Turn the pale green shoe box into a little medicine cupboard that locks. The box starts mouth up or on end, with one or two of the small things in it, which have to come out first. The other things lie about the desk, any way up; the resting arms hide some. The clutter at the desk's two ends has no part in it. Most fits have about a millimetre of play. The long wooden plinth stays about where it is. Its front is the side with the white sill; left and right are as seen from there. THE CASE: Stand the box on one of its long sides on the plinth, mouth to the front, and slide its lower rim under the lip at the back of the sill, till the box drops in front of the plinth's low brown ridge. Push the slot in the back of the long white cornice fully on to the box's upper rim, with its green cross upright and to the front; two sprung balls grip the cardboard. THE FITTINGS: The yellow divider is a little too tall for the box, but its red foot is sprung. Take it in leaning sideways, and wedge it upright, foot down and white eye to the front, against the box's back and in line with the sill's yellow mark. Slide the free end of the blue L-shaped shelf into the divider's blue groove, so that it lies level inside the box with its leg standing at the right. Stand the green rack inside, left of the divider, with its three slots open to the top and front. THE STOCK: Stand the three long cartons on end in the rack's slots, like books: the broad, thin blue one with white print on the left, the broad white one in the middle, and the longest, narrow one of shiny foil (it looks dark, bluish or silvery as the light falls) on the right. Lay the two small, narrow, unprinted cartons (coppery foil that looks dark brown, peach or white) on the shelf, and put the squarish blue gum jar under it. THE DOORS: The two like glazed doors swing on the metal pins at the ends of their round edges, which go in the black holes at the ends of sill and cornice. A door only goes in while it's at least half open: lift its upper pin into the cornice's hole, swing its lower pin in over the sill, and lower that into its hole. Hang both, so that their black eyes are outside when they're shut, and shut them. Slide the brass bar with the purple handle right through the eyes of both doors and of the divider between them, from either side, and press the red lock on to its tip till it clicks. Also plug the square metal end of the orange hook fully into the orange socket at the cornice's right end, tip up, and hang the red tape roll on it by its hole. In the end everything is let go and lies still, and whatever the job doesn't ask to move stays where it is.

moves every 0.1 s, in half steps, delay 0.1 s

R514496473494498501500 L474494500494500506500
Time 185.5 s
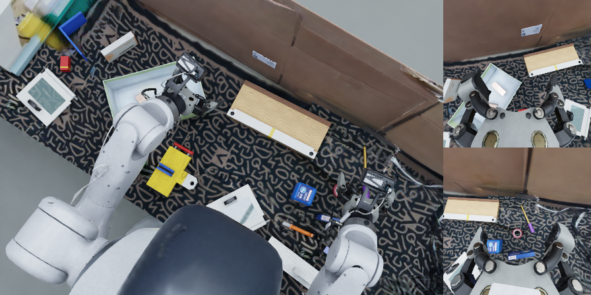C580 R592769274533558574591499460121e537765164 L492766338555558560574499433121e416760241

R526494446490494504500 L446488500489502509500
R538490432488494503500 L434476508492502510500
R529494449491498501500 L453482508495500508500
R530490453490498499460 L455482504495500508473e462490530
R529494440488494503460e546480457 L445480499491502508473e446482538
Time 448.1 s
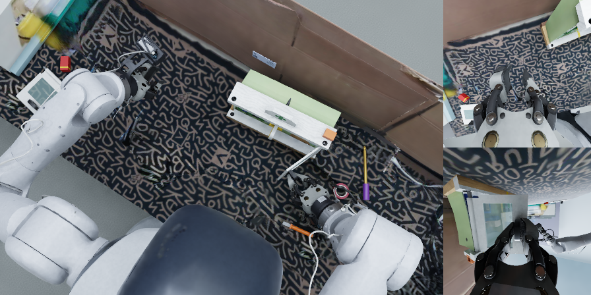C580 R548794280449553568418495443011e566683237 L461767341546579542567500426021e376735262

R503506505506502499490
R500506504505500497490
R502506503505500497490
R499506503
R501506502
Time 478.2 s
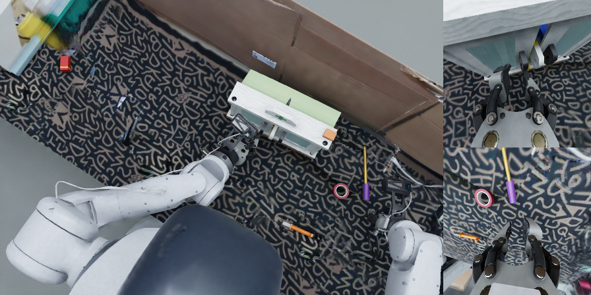C580 R609804257499595531598507483023e587736162 L526796312558551563574499433023e412759252

R492504545487480494500e511500566
R497500537490484492500e509496553
R500498526491488494500e508494540
R501498516495492496500e504496526
R503498508e502498511
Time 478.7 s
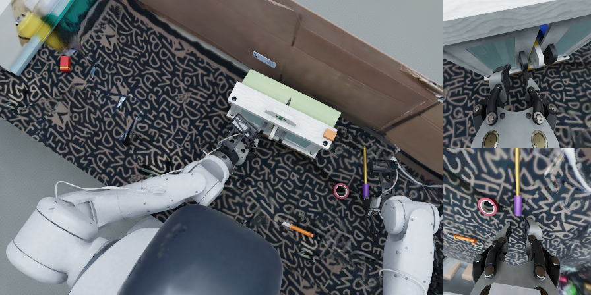C580 R608805265500598522600500496023e589736174 L526796312558551563574499433023e412759252

hold
hold
hold
hold
R500504500500500500522
R499508503500500500522
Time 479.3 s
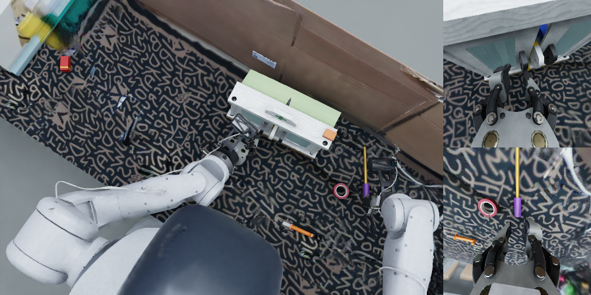C580 R608805265501598522600500496037e589736176 L526796312558551564574499433023e412759252

R499530506500500500513
R495550508
R494552506e496504517
R493544504e499500517
R501528506
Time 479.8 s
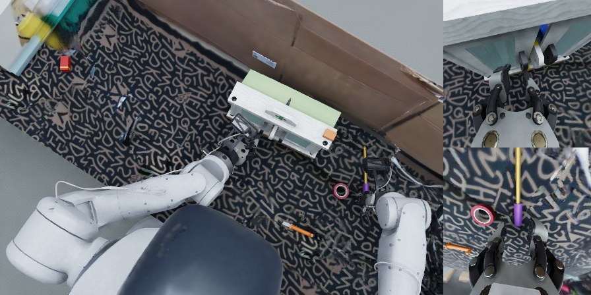C580 R608815266500598522600500497044e588738178 L526796312558551564574499433023e412759252

R501522506
R500512504
hold
R498498501500502500460
R498500501500502500460
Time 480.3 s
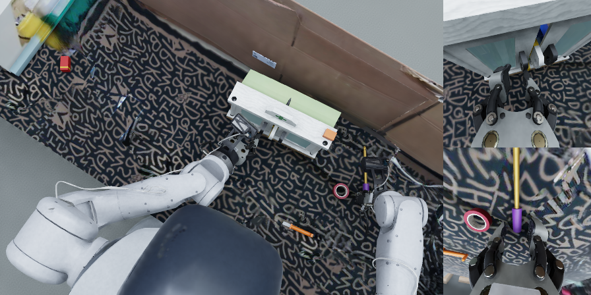C580 R608817267501598522600500496031e587738179 L526796312558551564574499433023e412759252

R498500501500500500469
R498500501500500500484
R499500498500500500484
R499500498500500500484
R502476499
R504452500
R507440503
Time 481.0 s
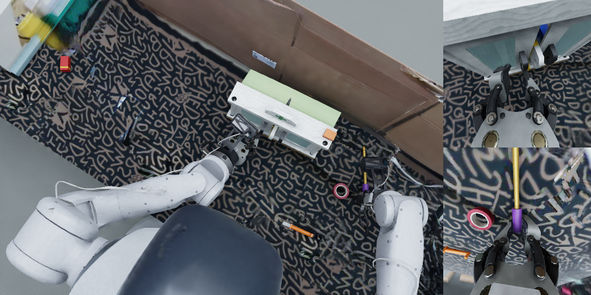C580 R608812267500598521600501496017e588737179 L526796312558551564574499433023e412759252

R504440502
R503466501
R504488502e508486497
Re506490499
R503498498
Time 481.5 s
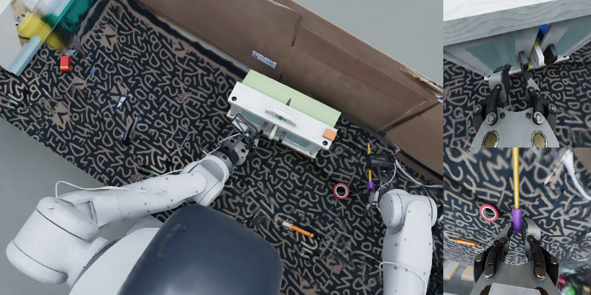C580 R608806267501598522600500496017e590734177 L526796312558551564574499433023e411759252

R503498498
hold
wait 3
R485490491505494492490 L474488511498502504500
R470482478509486485490 L450478522494502506500
R461482468508484483490 L438472529493502507500
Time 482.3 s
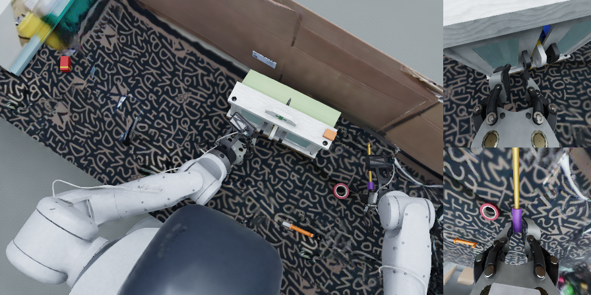C580 R605803266505596526600495500017e591732173 L521794314558553562574499432023e408757254

R464486466508484483490 L439472526493504507500
R466486472510484482490 L438470529495502508500
R469488472508486483490 L440472528495502508500
R469488477508484483490 L440472525493504507500
R471488480510484482490 L437472527493502507500
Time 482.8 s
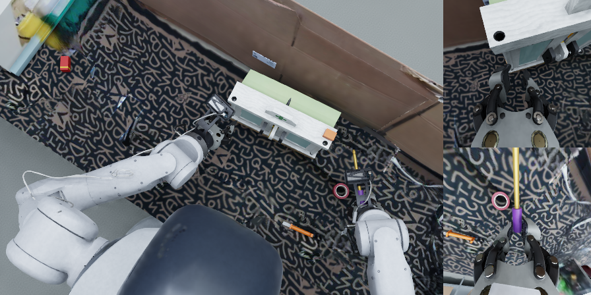C580 R598799261517591537597478512017e592728160 L505787321556561557572499430023e395751259

R472490482508484483490 L440470528495502508500
R473494484508484483490 L441472527495502508500
R477494489508486483490 L440470528495502508500
R477496489509486485490 L439472526494504509500
R480496494509484485490 L440472528494504509500
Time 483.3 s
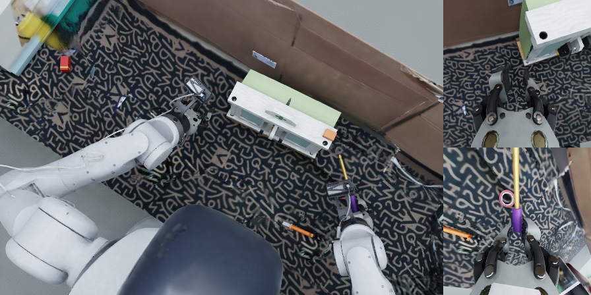C580 R591795259526583550588459523017e592724153 L489780328552568551570500429023e384741263

R481498493508484483490 L438470529495502508500
R482496497508486483490 L440470528495502508500
R481500500508486483490 L439472526494502509500
R483500503511484484490 L437472527494502509500
R483502503509486485490 L440472528495502508500
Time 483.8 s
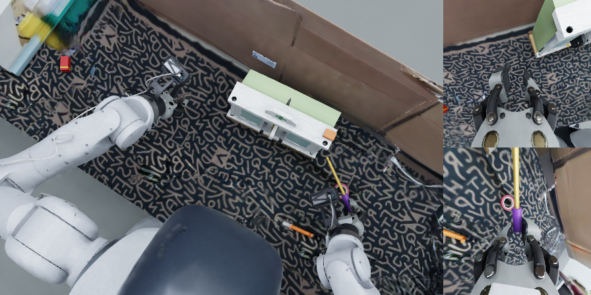C580 R588793260530573561578444529017e591722150 L475773334549574546568500427023e376732266

R487502506508486483490 L438472529495502508500
R484502512509484485490 L436474530494502509500
R484506512509486485490 L436474530494500509500
R488506519512484481490 L462484519
R485508526514480477490 L488496507
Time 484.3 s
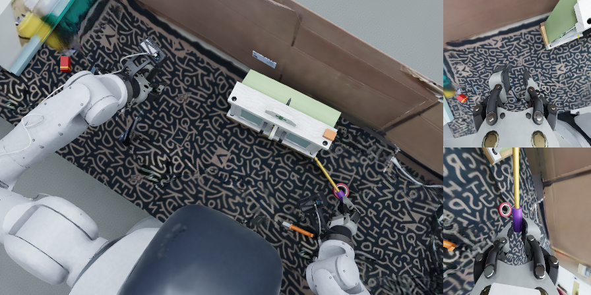C580 R585793265533559574559426532017e590725150 L461766341545578543568501427023e371726266

R487506532516478476490 L498502497
R485508537516478476490 L500502496
R489508542515480474490
R489510547515480474490
R490506549514480477490
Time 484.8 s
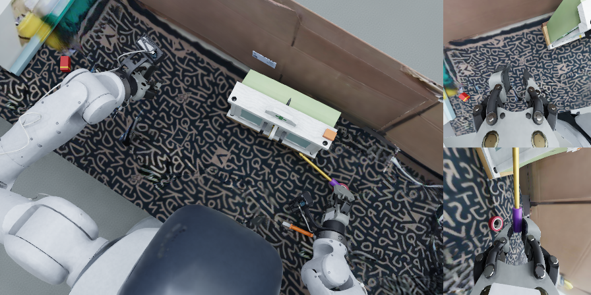C580 R583793274529541586536412530017e588730153 L461767341545579542568501427023e371725266

R491506543512484481490
R494504536512488485490
R495504529510490489490
R496504524505492490490
R495500522505494492490
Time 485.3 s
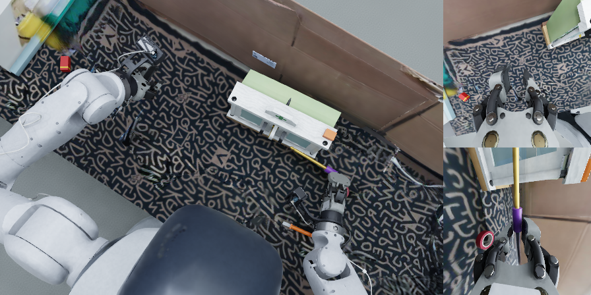C580 R581794283523529593519405525017e586736159 L461767341545579542568501426023e371725266

R495500519504494495490
R496500517504496495490
R500500514503496493490
R498500515504496495490
R498500515504496495490
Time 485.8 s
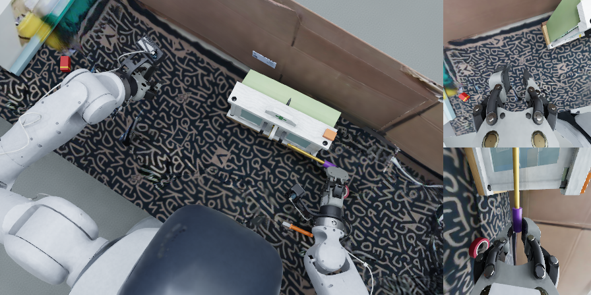C580 R581795286520525595513404523017e586738161 L461767341545579542568501426023e371725266

R496500509
R498500504
hold
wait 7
R500500500499502498490
R495500503
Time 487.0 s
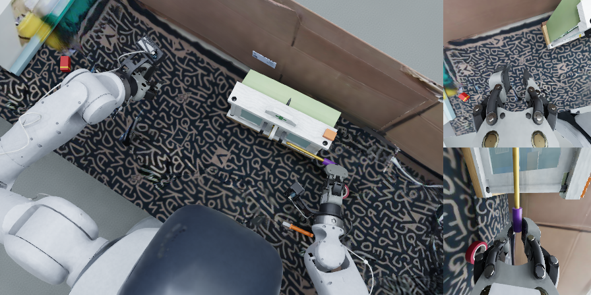C580 R580795287521525595512403523017e585738162 L461767341545579542568501426023e371725266

R487498506
R489498505
R492498505
R490500506
R492498505
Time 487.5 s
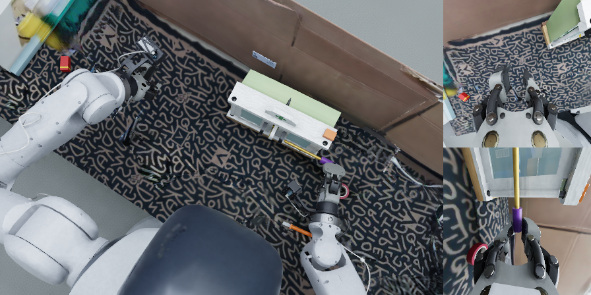C580 R578794289521525595512403523017e585739163 L461767341545579542568501426023e371725266

R490500504
R489500505
R489500505
R489498505
R489500505
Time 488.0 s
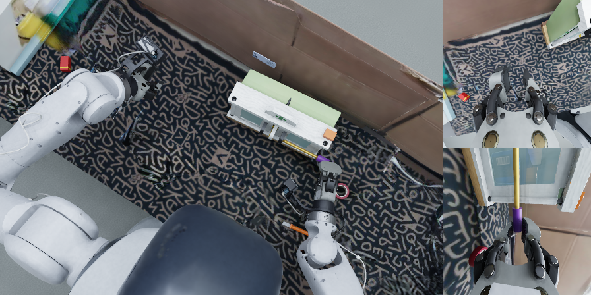C580 R576794290521525595512403523017e584741164 L461767341545579542568501426023e371725266

R492500505
R493500504
R492500505
R492500503
R492500503
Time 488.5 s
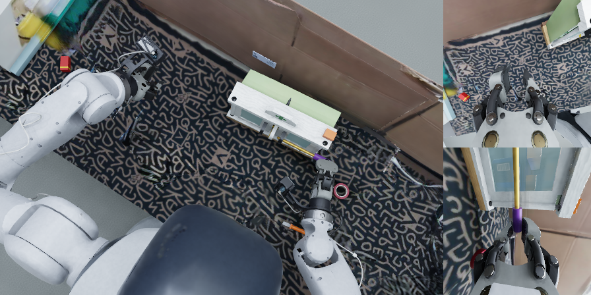C580 R573794291521525595512403523017e583742165 L461767341545579542568501426023e371725266

R490500504
R490500504
R492500505
R492500505
R490500506
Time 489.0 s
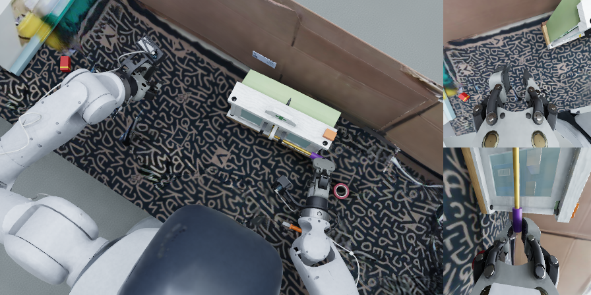C580 R571794292521525595512403523017e582743166 L461767341545579542568501426023e371725266

R489500505
R487500506
R489500505
R490500506
R490502506
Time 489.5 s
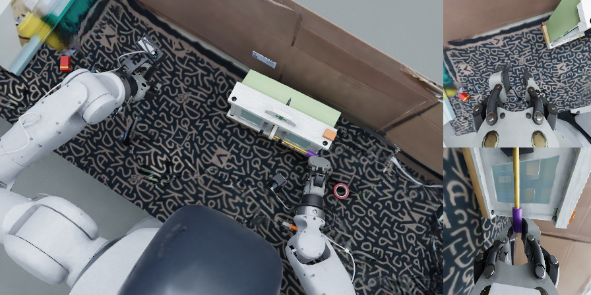C580 R568794293521525595512403523017e581744168 L461767341545579542568501426023e371725266

R490502506
R489502505
R490500506
R490500506
R490500506
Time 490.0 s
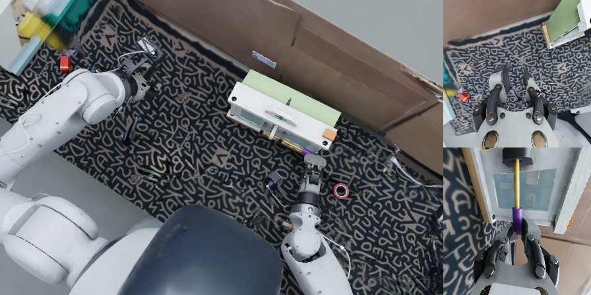C580 R565794295521525595512403523017e580745169 L461767341545579542568501426023e371725266

R489502505
R489502505
R489500505
R490500506
R490500506
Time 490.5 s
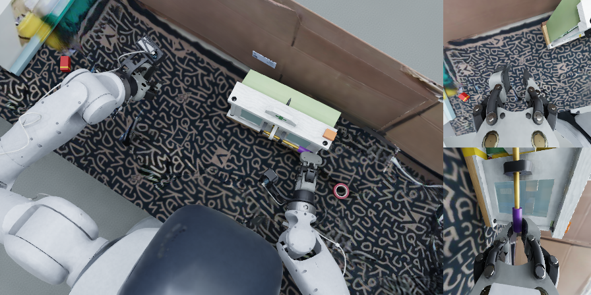C580 R562794296521525595512403523017e579747171 L461767341545579542568501426023e371725266

R489500505
R487500506
R487500506
R490500506
R490502506
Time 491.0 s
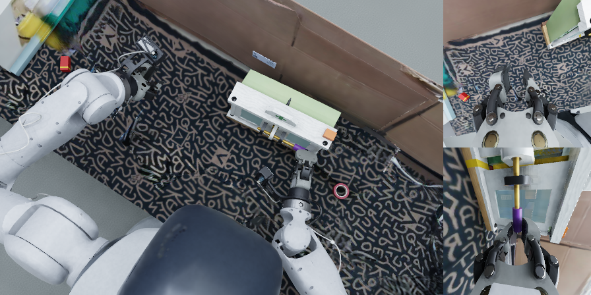C580 R559794298521525595512403523017e578748173 L461767341545579542568501426023e371725266

R490502506
R489500505
R489500505
R489500505
R488500507
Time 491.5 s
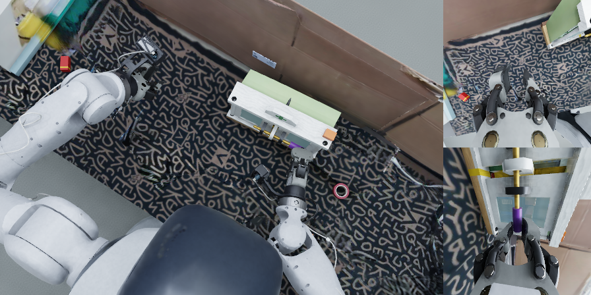C580 R556794299521525595512403523017e576749174 L461767341545579542568501426023e371725266

R490500506
R490500506
R489502505
R487500506
R489500505
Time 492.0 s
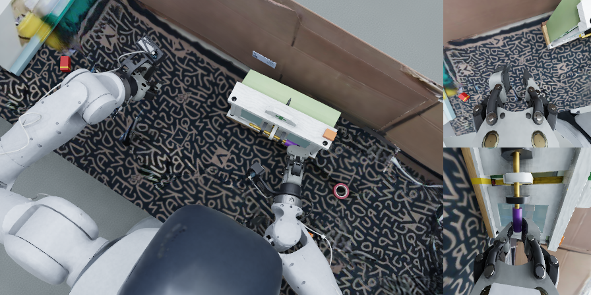C580 R553794301521525595512403523017e575750176 L461767341545579542568501426023e371725266

R495500503
hold
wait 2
L490508514501496497500e500504496
L462526545500480493500e499510484
L415554583500460488500e500518469
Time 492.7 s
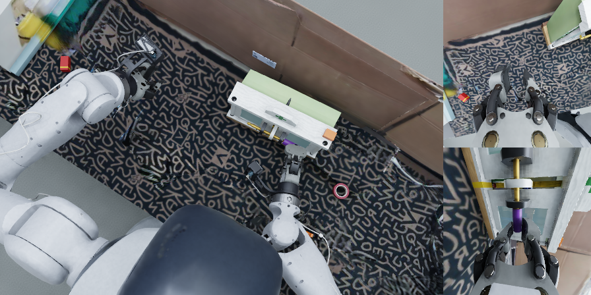C580 R553794301521525595512403523017e575751177 L458769345545578544571499430023e371727263

L362582604502444487500e499522456
L308608600503432489500e498524444
L268624573505430497500e500522439
L245628536505432504500e501518438
L253614500505438508500e500514443
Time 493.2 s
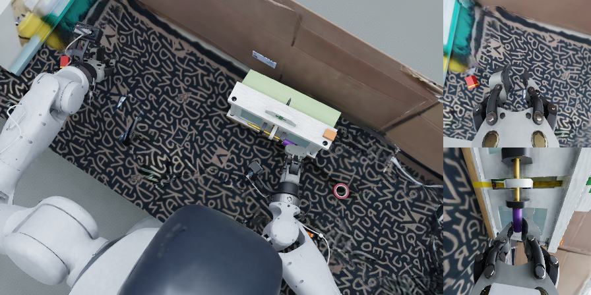C580 R553794301521525595512403523017e575751177 L410794366518572567598496478023e371731252

L293588478503452512500e502508454
L368554474501472509500e501504471
L443520488499488503500e500502488
L485504498
hold
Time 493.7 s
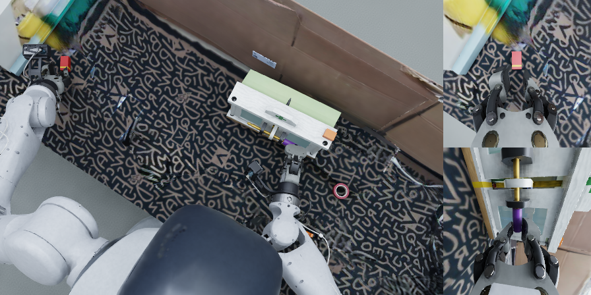C580 R553794301521525595512403523017e575751177 L381807363498571570600501501023e371733245

hold
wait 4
L500502504503500501529
L503504508503500501529
L503520520500500500517
L501532532
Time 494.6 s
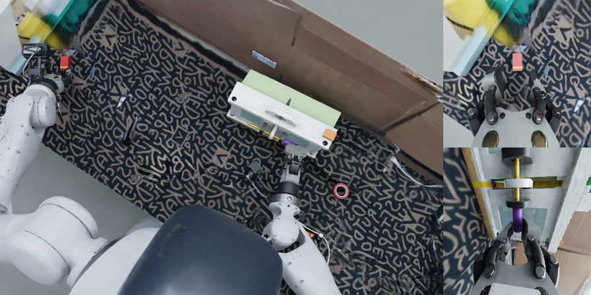C580 R553794301521525595512403523017e575751177 L381809365498571571600501502051e373734248

L501530535
L501526532
L500522523
L499516517
L501508509
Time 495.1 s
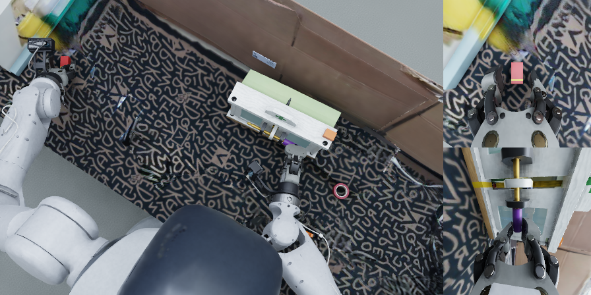C580 R553794301521525595512403523017e575751177 L381815371498571571600501502051e376737254

L500502504
L501500502501502502460
L500500500501502502460
L500500500501502502462
L500500500498500501475
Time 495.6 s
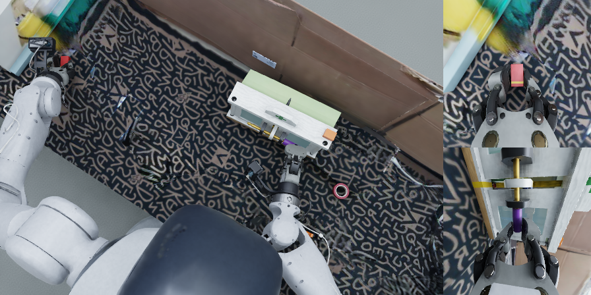C580 R553794301521525595512403523017e575751177 L381815372498571571600501501025e376737254

L500500500498500501475
L500500500501500502475
L500478500
L501456497
L498442501
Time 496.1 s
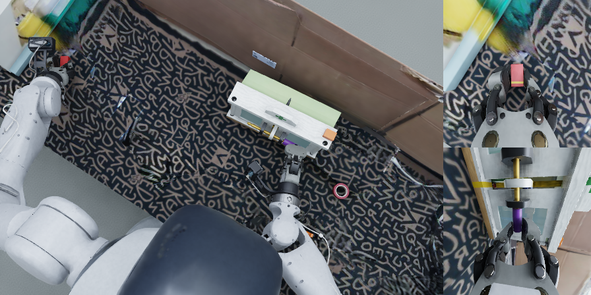C580 R553794301521525595512403523017e575751177 L381810371498571571600501502025e375736254

L499442503
L498464501
L498486501
hold
hold
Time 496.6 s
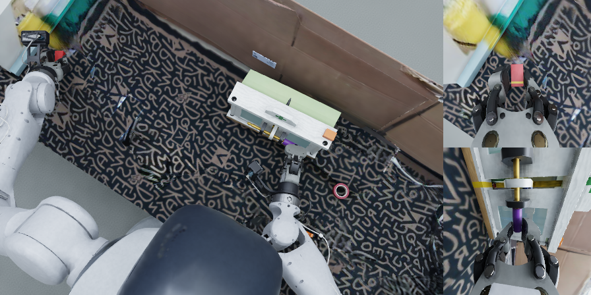C580 R553794301521525595512403523017e575751177 L381804371498570571600502502025e372733251

hold
L527488490508510505490
L553478479516518511490
L546484479514516508490
L548490475514518508490
L556484472520520513490
